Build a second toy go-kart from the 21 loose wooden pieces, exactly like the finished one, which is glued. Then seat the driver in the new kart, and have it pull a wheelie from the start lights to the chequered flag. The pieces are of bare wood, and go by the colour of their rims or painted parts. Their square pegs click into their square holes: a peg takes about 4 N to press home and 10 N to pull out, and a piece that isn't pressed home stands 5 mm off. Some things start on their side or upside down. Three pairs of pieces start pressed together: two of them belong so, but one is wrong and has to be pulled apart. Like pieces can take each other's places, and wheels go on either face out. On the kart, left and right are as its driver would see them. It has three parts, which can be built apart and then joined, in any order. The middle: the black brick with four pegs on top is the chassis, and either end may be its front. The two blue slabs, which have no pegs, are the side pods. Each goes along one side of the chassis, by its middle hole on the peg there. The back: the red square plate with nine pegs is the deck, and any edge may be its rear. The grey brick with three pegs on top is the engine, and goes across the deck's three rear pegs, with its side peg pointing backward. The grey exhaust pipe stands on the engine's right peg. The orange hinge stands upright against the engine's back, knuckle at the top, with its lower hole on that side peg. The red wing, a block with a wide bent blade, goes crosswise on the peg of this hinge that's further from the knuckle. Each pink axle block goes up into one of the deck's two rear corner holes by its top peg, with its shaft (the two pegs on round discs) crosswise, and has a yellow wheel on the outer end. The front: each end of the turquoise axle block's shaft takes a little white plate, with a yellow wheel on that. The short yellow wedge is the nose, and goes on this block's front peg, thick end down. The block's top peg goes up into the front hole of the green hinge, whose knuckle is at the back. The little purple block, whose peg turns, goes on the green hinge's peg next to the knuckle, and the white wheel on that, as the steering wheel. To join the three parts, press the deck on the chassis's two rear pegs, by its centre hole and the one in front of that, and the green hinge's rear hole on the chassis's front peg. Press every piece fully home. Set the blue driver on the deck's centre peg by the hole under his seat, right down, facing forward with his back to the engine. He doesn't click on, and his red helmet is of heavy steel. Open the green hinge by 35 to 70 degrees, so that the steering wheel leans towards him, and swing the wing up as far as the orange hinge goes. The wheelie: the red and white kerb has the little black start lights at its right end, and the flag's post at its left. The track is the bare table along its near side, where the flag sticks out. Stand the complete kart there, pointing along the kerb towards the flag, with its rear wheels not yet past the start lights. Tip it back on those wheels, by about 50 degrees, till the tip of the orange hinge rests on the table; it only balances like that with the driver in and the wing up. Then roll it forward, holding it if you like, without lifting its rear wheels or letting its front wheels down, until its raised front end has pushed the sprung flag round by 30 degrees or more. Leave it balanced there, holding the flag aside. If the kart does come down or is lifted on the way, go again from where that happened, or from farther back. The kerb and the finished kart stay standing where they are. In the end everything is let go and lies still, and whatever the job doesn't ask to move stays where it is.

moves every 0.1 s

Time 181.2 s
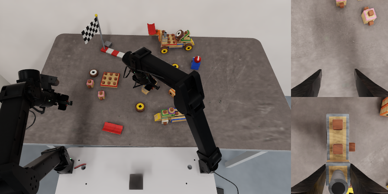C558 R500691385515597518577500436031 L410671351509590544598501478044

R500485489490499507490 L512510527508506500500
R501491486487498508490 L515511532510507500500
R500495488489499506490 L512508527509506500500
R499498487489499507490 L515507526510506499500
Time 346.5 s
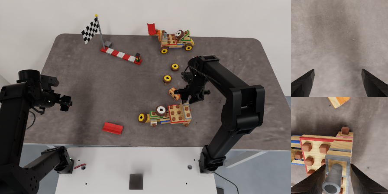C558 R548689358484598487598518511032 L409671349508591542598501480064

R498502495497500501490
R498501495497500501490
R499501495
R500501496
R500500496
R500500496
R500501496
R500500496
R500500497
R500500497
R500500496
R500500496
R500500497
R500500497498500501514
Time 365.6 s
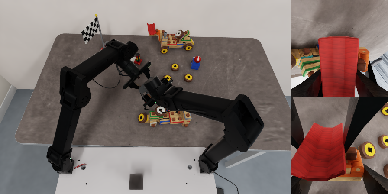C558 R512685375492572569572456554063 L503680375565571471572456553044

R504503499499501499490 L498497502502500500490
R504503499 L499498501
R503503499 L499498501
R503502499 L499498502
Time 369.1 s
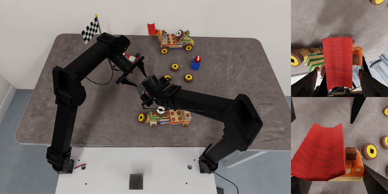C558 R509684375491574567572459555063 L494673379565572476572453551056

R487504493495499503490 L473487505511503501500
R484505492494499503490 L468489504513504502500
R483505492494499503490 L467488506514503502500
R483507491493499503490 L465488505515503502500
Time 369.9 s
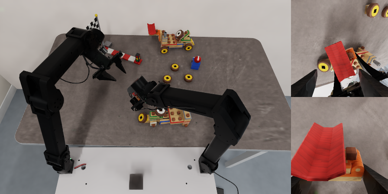C558 R497687369483581556573472562063 L471665380560580493577445532056

R484509487492500502490 L466492499515505505500
R485509486492500502490 L466493497515505505500
R484509486492500502490 L464495495515505506500
R485509486492500502490 L466495495514504506500
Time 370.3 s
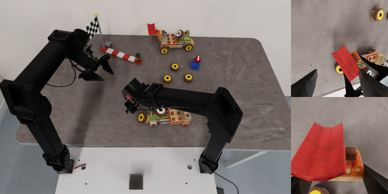C558 R490691363480586547574481565063 L456662377554584506583446517056

R485509486492501501490 L467496493514505507500
R485510484492501501490 L466498491515505508500
R486509485492500501490 L468498491514505508500
R487510484492500501490 L468498491513505509500
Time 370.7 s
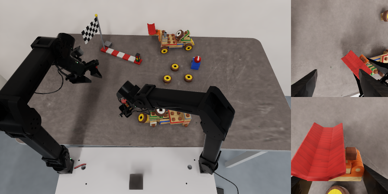C558 R484693358479589539574489566063 L443662373546587516588453506056

R486511484492501501490 L467500488513505510500
R488511484492501500490 L470500488512504510500
R489511484492501500490 L470502487512505510500
R489511484492501500490 L469504485512505511500
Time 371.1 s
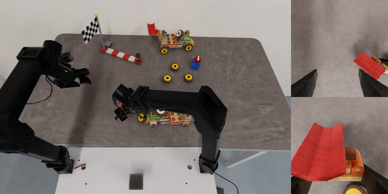C558 R479696353478592532575495566063 L433663367538589524592462497056

R491511485493501499490 L471503486511505511500
R493512488495501499490 L473504485510505512500
R495513490496501499490 L471507483510505513500
R496513492496501499490 L473506484509505512500
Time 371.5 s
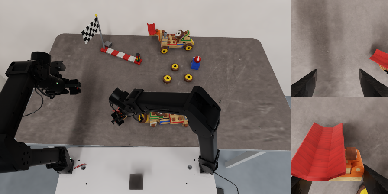C558 R476701348479594526576499565063 L421666358525591533597478489056

R498511496 L478505487508505511500
R500509498 L482505488507504510500
R500508499 L484504490506503509500
R501509499 L487503493505503507500
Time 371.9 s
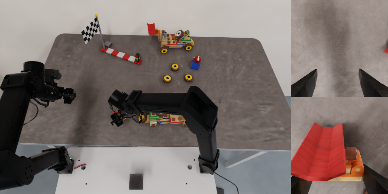C558 R475703348478594525576500565063 L414669353516591538598490484056

R502508498 L490502496504503506500
R502506498 L492501496504502505500
R502506498 L493501497504501504500
R502506498 L494500497503501504500
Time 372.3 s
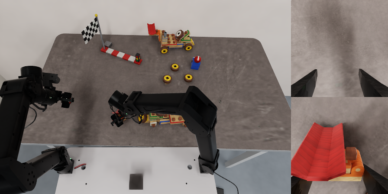C558 R475705348478594525576500565063 L412670350512591540598495482056

R502506498 L494500498503501504500
R502506498 L493501497503501504500
R502506498 L493501497503501504500
R502505498 L496499500503501503500
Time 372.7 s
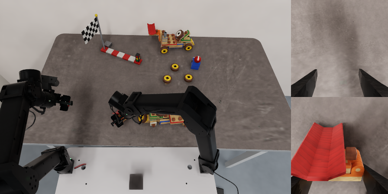C558 R475706348478594525576500565063 L410671348509591540598499481056

R502504498 L498497502502501501500
R502504498 L499497502
R502504498 L500497502
R502503499 L501497502
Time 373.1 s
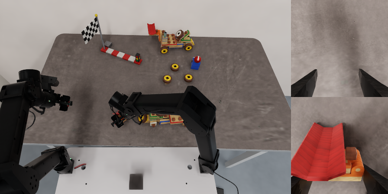C558 R475706348479595525576500565063 L409671349508591540598500481056

L500497502
L500497502
L500498501
hold
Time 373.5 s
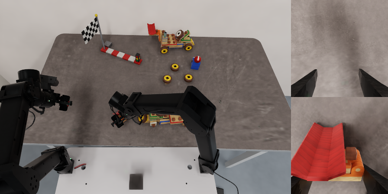C558 R475706348479595524576500565063 L409670349508591542598500481056

hold
hold
hold
R501500500500499500514
R501500499500499500513
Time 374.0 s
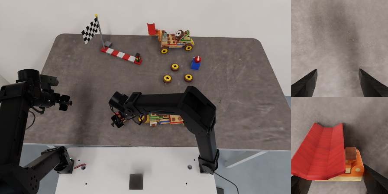C558 R475706348479595524576500565064 L409670349508590542598500481056

R501500500500500500510
R499498501
R499498501
R499498501
R501488499
R504478496
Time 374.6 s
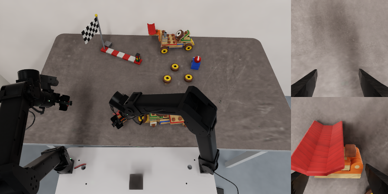C558 R476704347479595524576500565075 L409670349508590542598500481056

R508464501
R512457507500501499500
R520461523499502497500
R525469534498502496500
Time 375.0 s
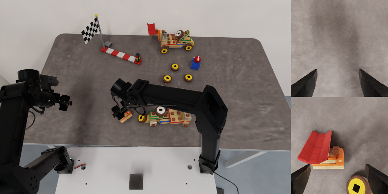C558 R480689354479594525578500563075 L409670349508590542598500481056

R528483535498502496500
R525493529498501497500
R522497526498500497500
R513498516
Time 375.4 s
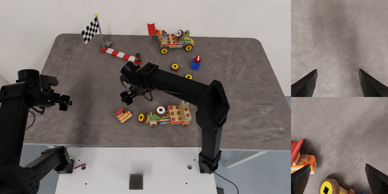C558 R489685366483595525580498560075 L409670349508590542598500481056

R514499515499500499500
R519498520498500499500
R525497528
R516499517499500499500
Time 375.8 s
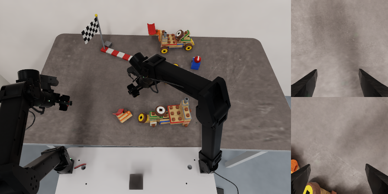C558 R497683375485596525581498559075 L409670349508590542598500481056

R515500514498500499500
R520500517
R529500524499501499500
R518500515
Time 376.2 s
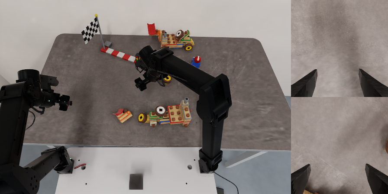C558 R505683383487596524582497557075 L409670349508590542598500481056

R516500513499500499500
R521500516
R530501521498502500500
R519501513
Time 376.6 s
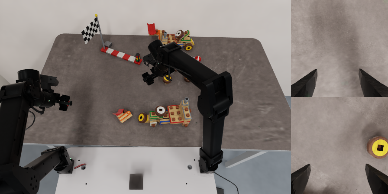C558 R514683390488596524584497555075 L409670349508590542598500481056

R518501510
R523501513498499500500
R532501519499501500500
R520502511
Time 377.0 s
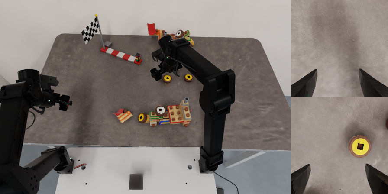C558 R523683395488597523584497553075 L409670349508590542598500481056

R518502508499500500500
R523502511
R534503515498501500500
R522502509
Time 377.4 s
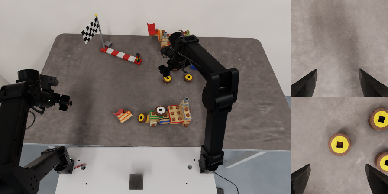C558 R534683401490597523586497551075 L409670349508590542598500481056

R519503506
R523503507499499502500
R534505511499501501500
R522503507
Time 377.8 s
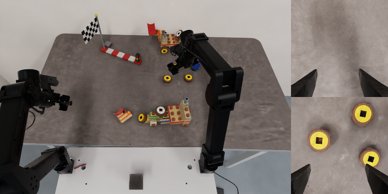C558 R545684405490597522587497550075 L409670349508590542598500481056

R518505505499500501500
R524507506
R534510508499501501500
R522507506
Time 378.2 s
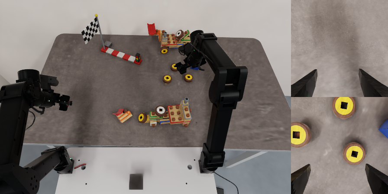C558 R555687407491597521588498548075 L409670349508590542598500481056

R514512504
R512517504501499502500
R516520503
R514517503
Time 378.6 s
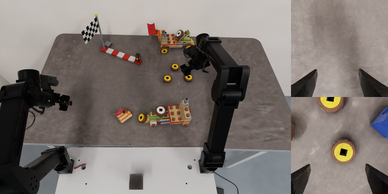C558 R562692408490597522588498548075 L409670349508590542598500481056

R507511503
R502511502
R499512502
R498512502
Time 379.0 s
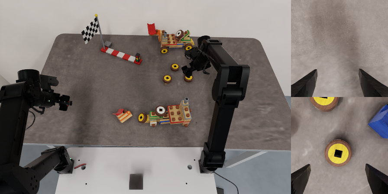C558 R564696409490597523588498548075 L409670349508590542598500481056

R498511501499500502500
R499510501
R499510501
R499510501
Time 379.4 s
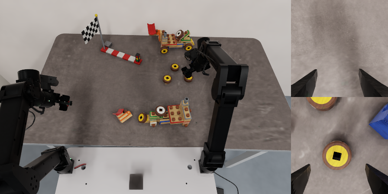C558 R564699410490597522588498548075 L409670349508590542598500481056

R498508500
R498505499
R498503499
R498503499
R497503499
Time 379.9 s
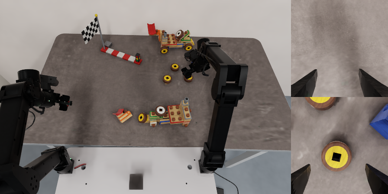C558 R564700410490597522588498548075 L409670349508590542598500481056

R497502499
R498502500
hold
hold
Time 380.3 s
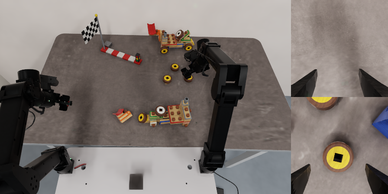C558 R563701410489597522588499548075 L409670349508590542598500481056

hold
hold
R499502500500505500500
R499504500500509500500
R500505501500512500500
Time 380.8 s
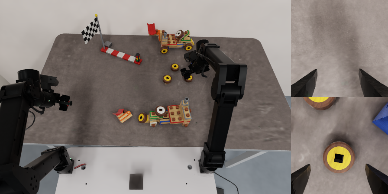C558 R563702410489597522590500544075 L409670349508590542598500481056

R500503502501513499500
R500505503501509499500
R501506503501504499500
R501511504
